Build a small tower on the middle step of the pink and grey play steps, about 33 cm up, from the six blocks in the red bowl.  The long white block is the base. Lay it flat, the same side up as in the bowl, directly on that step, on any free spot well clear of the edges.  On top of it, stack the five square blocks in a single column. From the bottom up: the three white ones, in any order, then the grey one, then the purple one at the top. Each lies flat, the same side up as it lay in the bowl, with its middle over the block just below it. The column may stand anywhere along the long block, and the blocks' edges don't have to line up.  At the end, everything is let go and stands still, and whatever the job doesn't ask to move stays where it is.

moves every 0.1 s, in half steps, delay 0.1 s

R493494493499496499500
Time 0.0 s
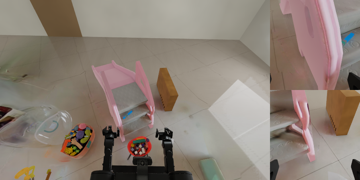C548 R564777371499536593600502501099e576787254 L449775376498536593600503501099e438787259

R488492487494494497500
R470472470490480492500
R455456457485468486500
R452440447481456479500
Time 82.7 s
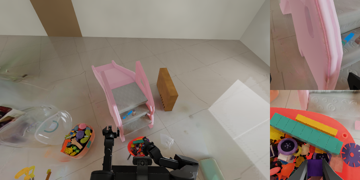C548 R519775335464575555583499555019e606762301 L449775376498536593600503501099e438787259

R475422568508500509490
R478450604505506506490
R476474629504510502490e472456571
R478490646503514500490e467458571
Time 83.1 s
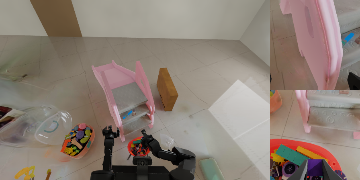C548 R515764348461573556583501556019e602757312 L449775376498536593600503501099e438787259

R479490653504516499490
R480496650500518500490
R477498648500516500490
R480494650501516501490
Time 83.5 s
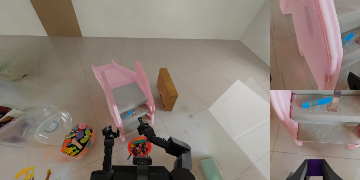C548 R510764375466572560587499549019e594751323 L449775376498536593600503501099e438787259

R481496649499514501490
R483498642499512501490
R485498635499512501490
R487504614497508500490
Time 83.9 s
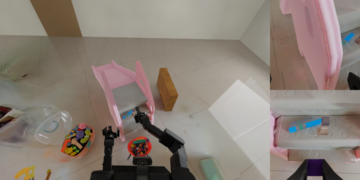C548 R504765402470572563590499545019e583745332 L449775376498536593600503501099e438787259

R486510598497506500490
R491518573497506503490e452486519
R493524555497506503490e458496511
R493518534
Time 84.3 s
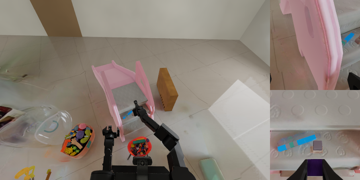C548 R502768418471572563590499543019e574740338 L449775376498536593600503501099e438787259

R496512520
R494498511
R493490507
R490488504
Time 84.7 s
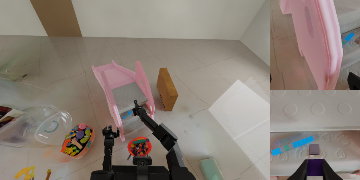C548 R502772421472573563591499541019e572741338 L449775376498536593600503501099e438787259

R490486504
R491486505
R491484505
R490486504
R490486504
R491486505
R491486505
R490486504
R490486504
R491486505
R491486505
R491486505
R490486504
R490486504
R493488504
R496490504
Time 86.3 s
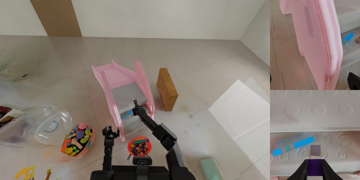C548 R502772421472573563591499542019e571741338 L449775376498536593600503501099e438787259

R496490504
R496488504
R496490504
R496490504
R496490504
R496490504
R492496512
R489504521
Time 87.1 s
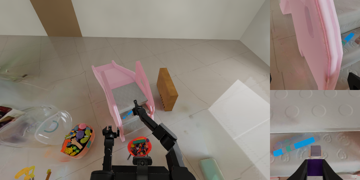C548 R501772422472572563591500542019e570741338 L449775376498536593600503501099e438787259

R490520528
R493530531
R499534523
R502530514
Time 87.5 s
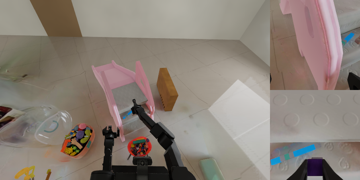C548 R498775427471571564591499542019e566739340 L449775376498536593600503501099e438787259

R503520506
R501510501
R497504500
R496502498
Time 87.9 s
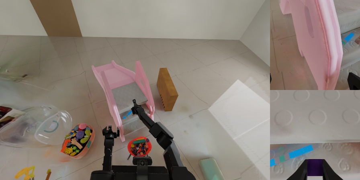C548 R499778428472572564591498541019e564739340 L449775376498536593600503501099e438787259

R496502498
R496500498
R496500498
hold
R496500498
hold
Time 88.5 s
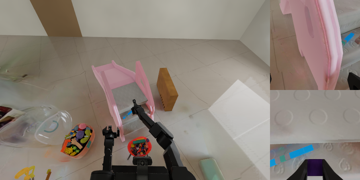C548 R499778428472572563591499541019e564739340 L449775376498536593600503501099e438787259

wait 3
R500500500
R500504500
R500504500
R501506499
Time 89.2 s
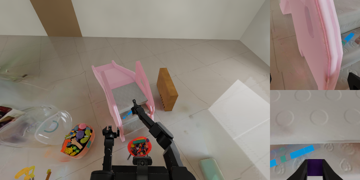C548 R499778428472572563591499541019e564739340 L449775376498536593600503501099e438787259

R500504497
R500504497
R500504497
R500504497
R500504497
R500504497
hold
R501504499
R500506497
R502506496
R502508496
R503510497
R503508497
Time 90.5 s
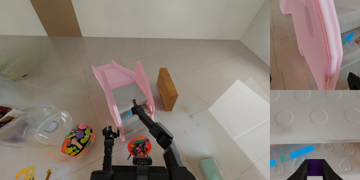C548 R499779428472572563591500541019e564739340 L449775376498536593600503501099e438787259

R503506497
R501506499
R503506497
R503506497
R501504499
R503506497
R503506497
R501506499
R503506497
R501506499
R501506499
R503506497
R501504499
R501506499
R503506497
R500504497
R503504497
R503506497
R503506497
R504506499
R504506499
R503506497
R503506497
R503506497500500500532
R503506497499500499532
R504508499499500499523
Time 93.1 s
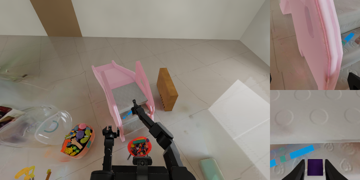C548 R499779428472572563591500541036e564739340 L449775376498536593600503501099e438787259

R503506500500500500505
R501504499
R503504497
R503504497
R503504497
R504506499
R504506499
R504506499
R504506499
R503506497
R504506499
R504506499
R504504499
R503504497
R504504499
R504506499
R504506499
R504506499
R504506499
R504504499
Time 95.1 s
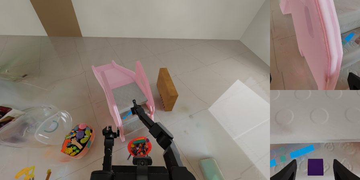C548 R498779428471572563591500541049e564739340 L449775376498536593600503501099e438787259

hold
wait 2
R503492494
R506486489
R513462475
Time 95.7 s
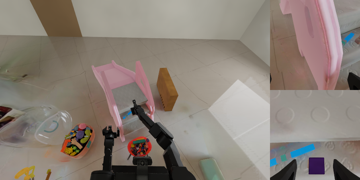C548 R498779427471572563591500541049e565740339 L449775376498536593600503501099e438787259

R524446464
R531442439517498504500
R537446418528496510500
R533470403528494513500
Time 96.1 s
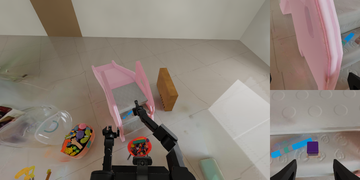C548 R504771418471569567592500540049e574744336 L449775376498536593600503501099e438787259

R533478411526496511500
R521472430522496510500
R520468447518496508500
R517476468511498503500
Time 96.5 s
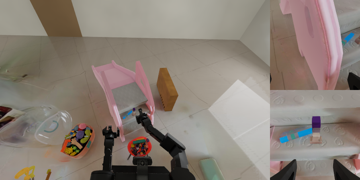C548 R509770402465557574591500542049e587754324 L449775376498536593600503501099e438787259

R518482481507502502500e515514478
R510486493e505510488
R506490497
R504490502
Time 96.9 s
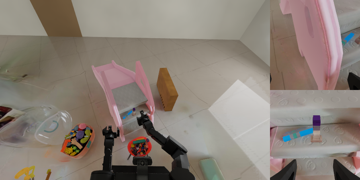C548 R511768398465554576591501542049e590757320 L449775376498536593600503501099e438787259

R503490503
R504488504
R504490504
R506490503
R506490503
R504490504
R504492504
R505492506
R506492503
R507492505
R504492504
R507492505
R506492503
R507492505
R504492504
R506492503
R506492503
R504492504
R504492504
R504492504
R504492504
R506492503
R506494503
R503494503
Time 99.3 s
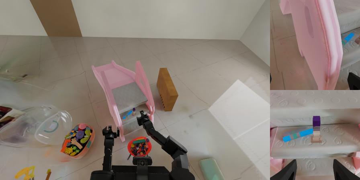C548 R511767398465553577591501542049e590757320 L449775376498536593600503501099e438787259

R504494502
R504496502
R504496502
R504496502
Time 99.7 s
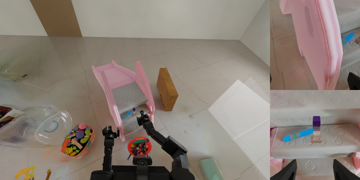C548 R511767398465553577591501542049e590757320 L449775376498536593600503501099e438787259

R504496502
R504496502
R503498503
hold
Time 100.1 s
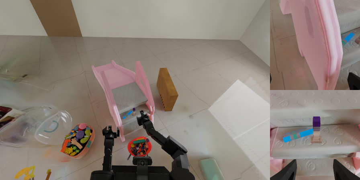C548 R511767398465553577591501542049e590757320 L449775376498536593600503501099e438787259

hold
R504500502
R504500502
hold
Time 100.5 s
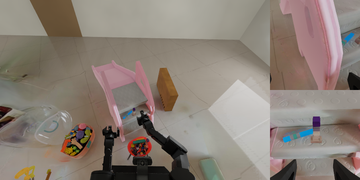C548 R511767398465553577591501541049e590757320 L449775376498536593600503501099e438787259

done
